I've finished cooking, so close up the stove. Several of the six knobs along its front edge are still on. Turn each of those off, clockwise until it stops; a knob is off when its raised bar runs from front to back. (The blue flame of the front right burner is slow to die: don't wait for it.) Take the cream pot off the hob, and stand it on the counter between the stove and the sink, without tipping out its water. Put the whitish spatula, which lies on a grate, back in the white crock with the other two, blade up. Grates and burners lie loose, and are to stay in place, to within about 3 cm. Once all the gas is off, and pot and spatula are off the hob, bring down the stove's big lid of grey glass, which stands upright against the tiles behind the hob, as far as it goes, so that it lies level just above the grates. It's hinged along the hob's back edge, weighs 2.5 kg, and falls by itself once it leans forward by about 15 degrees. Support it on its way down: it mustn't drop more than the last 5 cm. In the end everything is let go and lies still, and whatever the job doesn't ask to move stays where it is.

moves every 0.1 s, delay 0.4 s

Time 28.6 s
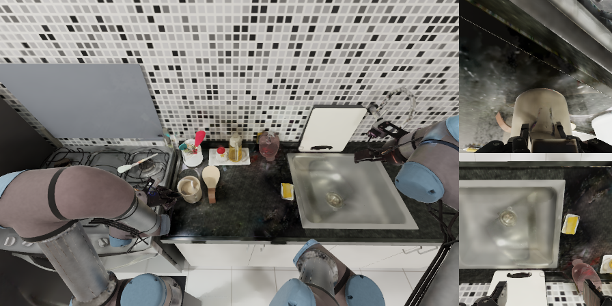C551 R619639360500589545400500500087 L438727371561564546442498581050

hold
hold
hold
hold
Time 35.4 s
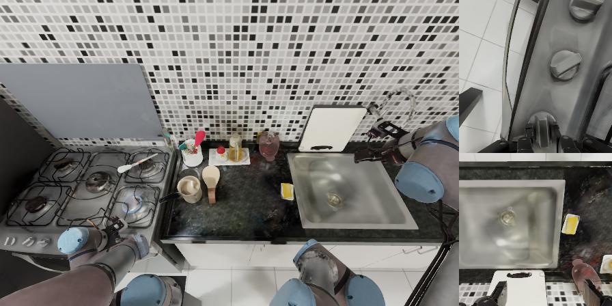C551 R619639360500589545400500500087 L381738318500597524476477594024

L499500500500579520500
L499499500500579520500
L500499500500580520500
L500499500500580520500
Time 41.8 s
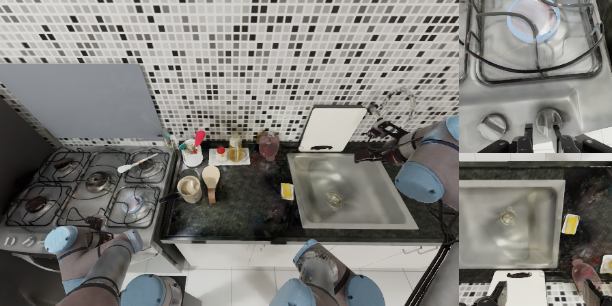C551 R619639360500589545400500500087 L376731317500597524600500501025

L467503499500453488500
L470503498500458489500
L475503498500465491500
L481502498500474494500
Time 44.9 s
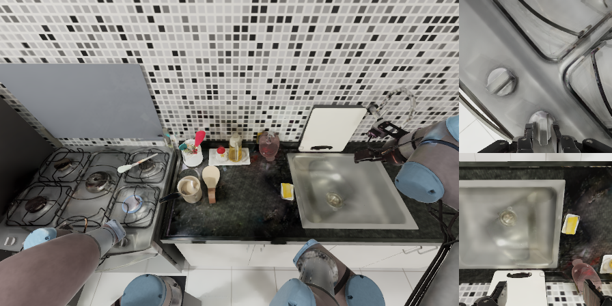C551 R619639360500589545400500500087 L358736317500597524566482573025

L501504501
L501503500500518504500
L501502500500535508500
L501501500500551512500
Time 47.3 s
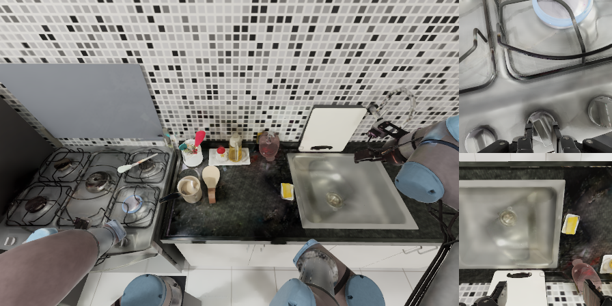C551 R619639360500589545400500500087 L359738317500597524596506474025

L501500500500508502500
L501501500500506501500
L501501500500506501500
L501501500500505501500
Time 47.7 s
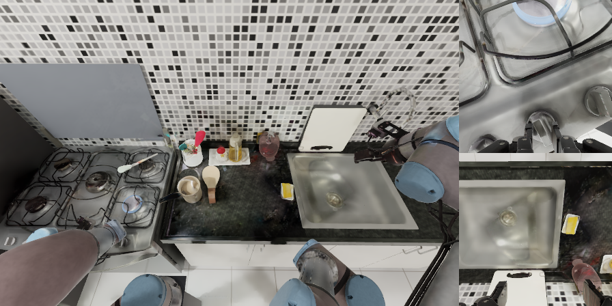C551 R619639360500589545400500500087 L359738317500597524591510461025

L501501500500505501500
L500501500500505501500
L500501500500505501500
L500501500500505501500
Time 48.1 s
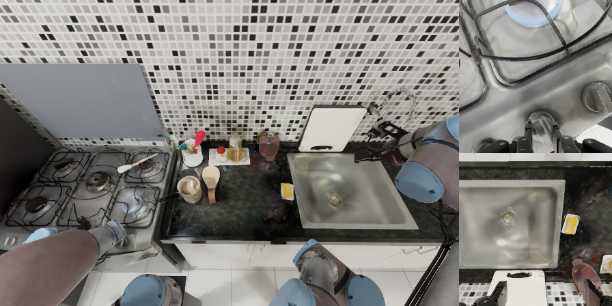C551 R619639360500589545400500500087 L359738318500597524589511456025

L500501500500505501500
L500501500500505501500
L500501500500505501500
L500500500500500500500
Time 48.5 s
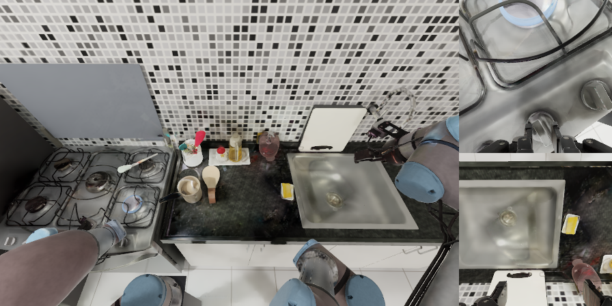C551 R619639360500589545400500500087 L359738318500597524587512452025

L500500500500500500500
hold
hold
L500497500500494499500
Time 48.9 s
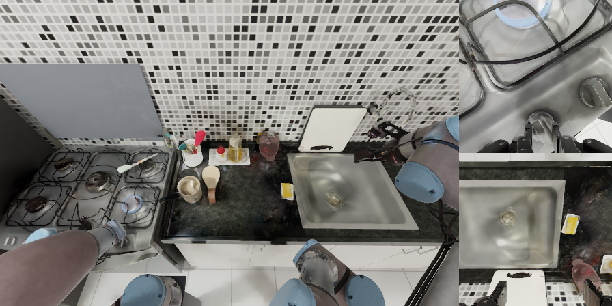C551 R619639360500589545400500500087 L359738317500597524585513448025

L500495499500489497500
L500485496500487497500
L500476494500487497500
L500478495500490498500
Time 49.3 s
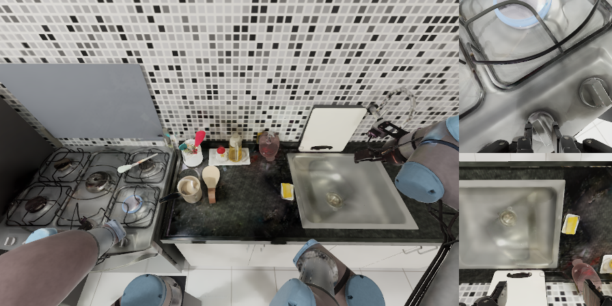C551 R619639360500589545400500500087 L359737317500597524585513449025

L500483496500494498500
L500490498500496499500
L500495499
L500498499
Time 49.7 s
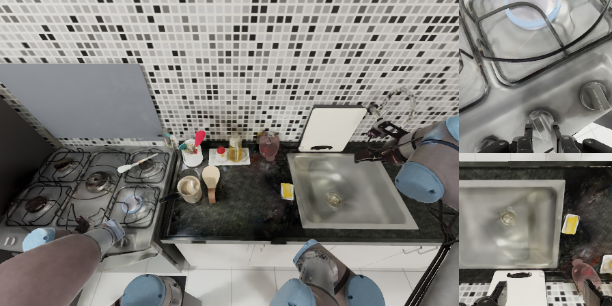C551 R619639360500589545400500500087 L359734317500597524590510458025

hold
hold
hold
hold
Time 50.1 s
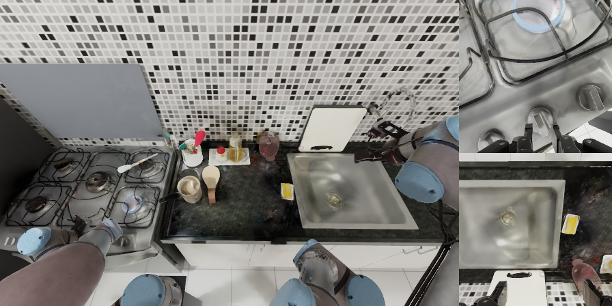C551 R619639360500589545400500500087 L359731316500597524592510461025

L499501500
L497500501500497499500
L492499503500493498500
L486498505500487497500
L480497507500481495500
L474496509499475493500
L468496510499469492500
L462496510499465491500
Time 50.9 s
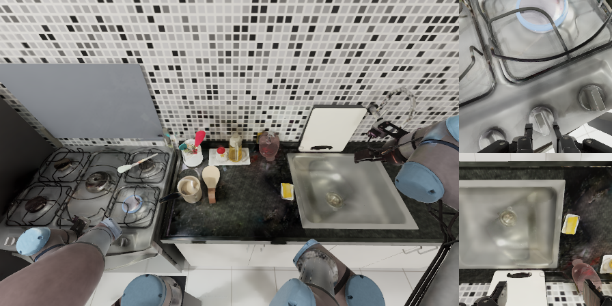C551 R619639360500589545400500500087 L358731316500597525593509465025

L457496510499460490500
L453496510499457489500
L449497509500453488500
L445498508500451488500
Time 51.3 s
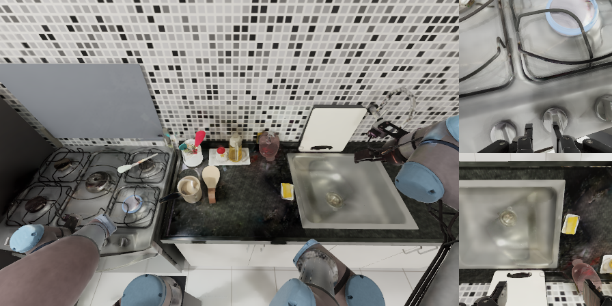C551 R619639360500589545400500500087 L351730318500597524599503486025

L442499507500449487500
L440500505500448487500
L439501503499447487500
L439502500499447487500
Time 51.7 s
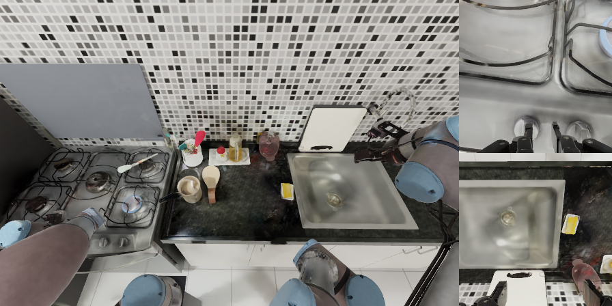C551 R619639360500589545400500500087 L341729320500597524598496518025

L439503498500447487500
L440504496500448487500
L441505495500449487500
L444505493500451488500
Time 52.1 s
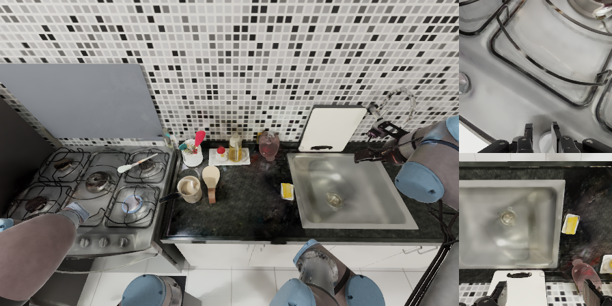C551 R619639360500589545400500500087 L325729321500597524577485562025

L447506492500454488500
L451506491500458489500
L456507491500462490500
L462507491500467492500
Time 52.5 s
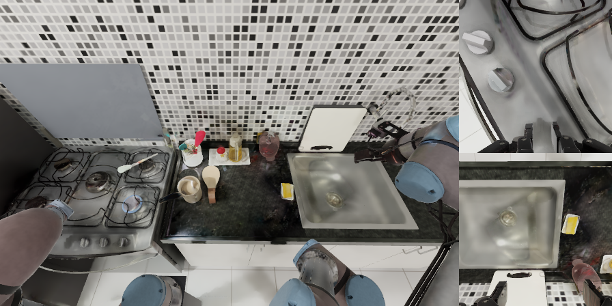C551 R619639360500589545400500500087 L312729320500597524547479586025

L468506492500472493500
L474505493500477494500
L482504495500484496500
L488503496500490497500
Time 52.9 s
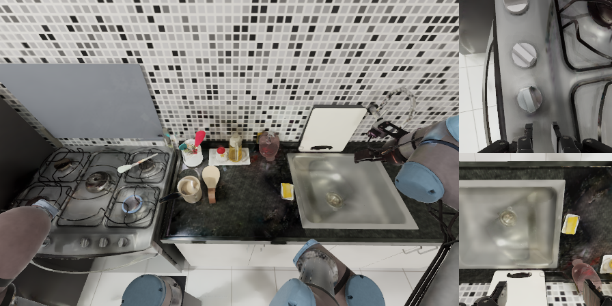C551 R619639360500589545400500500087 L299731318500597524508476597025

L494502498500494498500
L497502499500497499500
hold
hold
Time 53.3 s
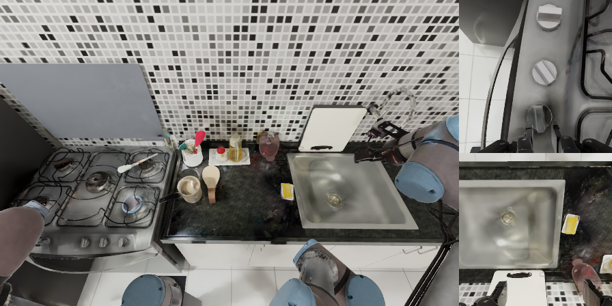C551 R619639360500589545400500500087 L293732316500597524489476596025

hold
hold
hold
hold
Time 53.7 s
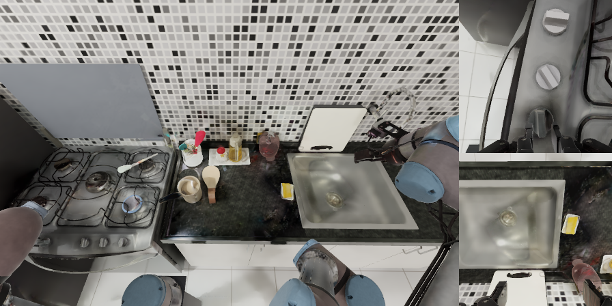C551 R619639360500589545400500500087 L292732316500597524486476596025

hold
L500502501
L500504501500499500500
L500506502500498500500
L500507502
L501507502
L501507502
L502507502500499499500
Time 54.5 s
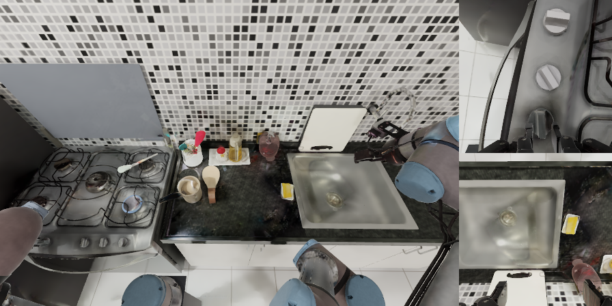C551 R619639360500589545400500500087 L292733316500597524486476596025

L502507502
L502506502
L501506502
L501505501
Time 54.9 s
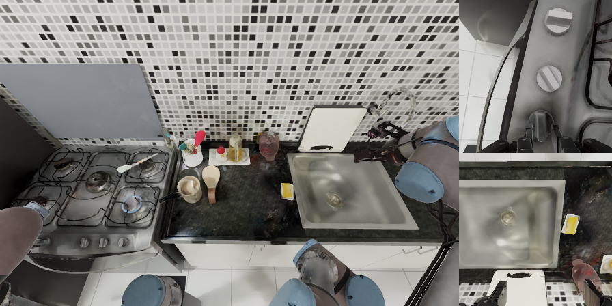C551 R619639360500589545400500500087 L292734316500597524485476596025

L501505501
L501504501
L501504501
L501504502
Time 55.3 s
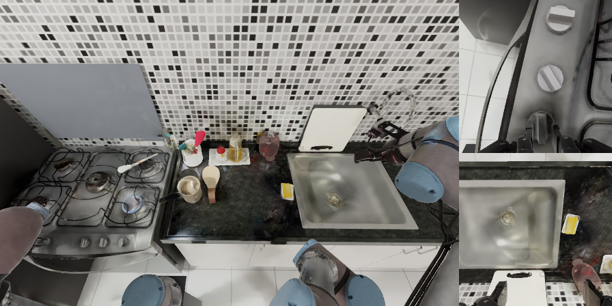C551 R619639360500589545400500500087 L292735317500597524484476596025

L502505502
L502505502
L502505502
L502505501
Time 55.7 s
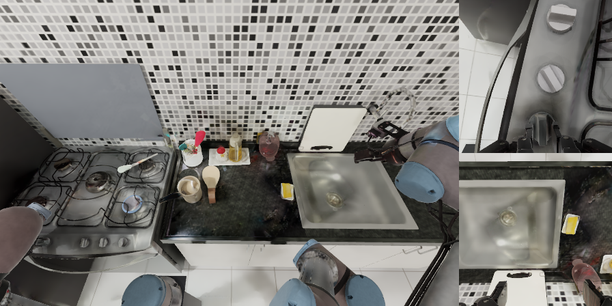C551 R619639360500589545400500500087 L292736317500597525484476596025

L501504501
L501503501500520505500
L501502501500540510500
L501502501500559515500
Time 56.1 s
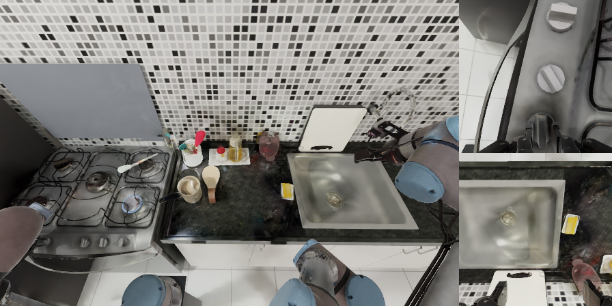C551 R619639360500589545400500500087 L292737317500597525484476596025

L502501501500571518500
L502501500500578519500
L502501500500581520500
L502501500500582520500
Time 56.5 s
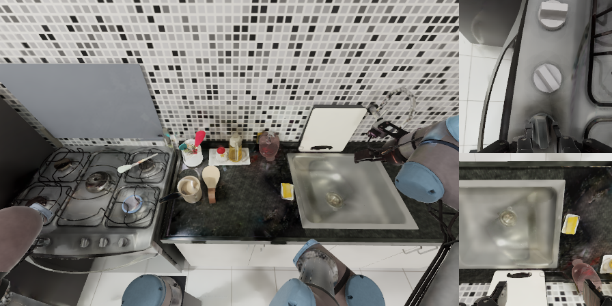C551 R619639360500589545400500500087 L292738317500597525504476597025

L502501500500583520500
L501501500500583521500
L501500500500584521500
L501500500500571518500
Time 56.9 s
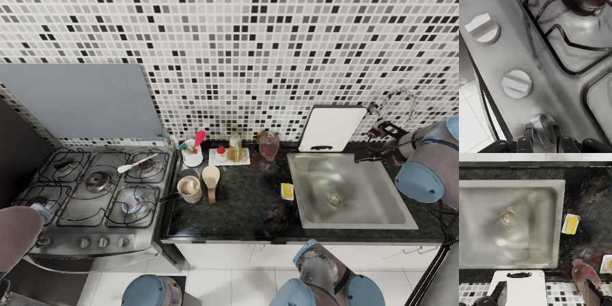C551 R619639360500589545400500500087 L292738317500597524565482573025

L501500500500557514500
L501500500500538509500
L501500500500523505500
L501500500500512503500
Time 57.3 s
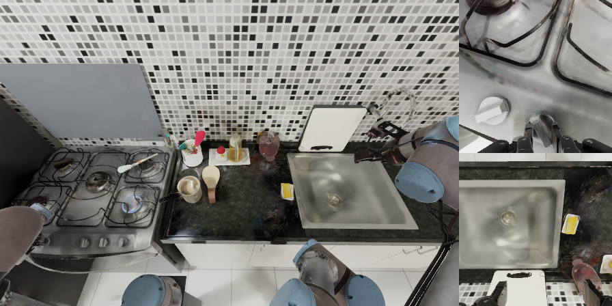C551 R619639360500589545400500500087 L292738317500597524597494523025

L501500500500506501500
hold
hold
hold
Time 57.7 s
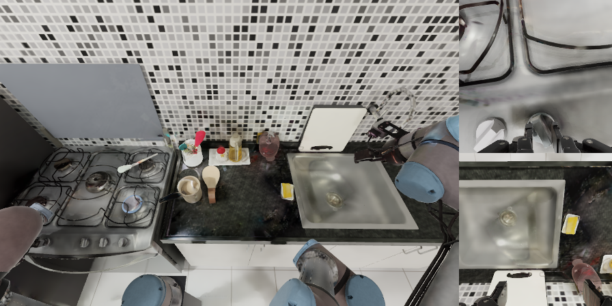C551 R619639360500589545400500500087 L292738317500597524599504484025

hold
L500500500500509502500
L500500500500518505500
L499500500500523506500
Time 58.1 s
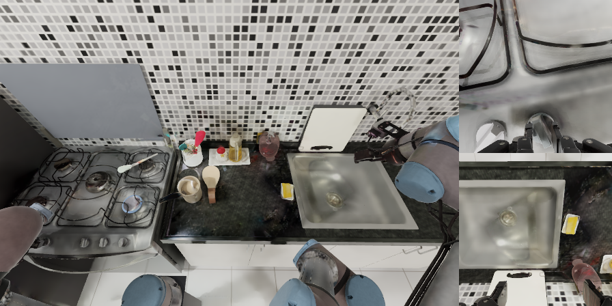C551 R619639360500589545400500500087 L292738318500597524598504481025

L499500500500526507500
L499500500500521506500
L500500500500516504500
L500500500500511503500
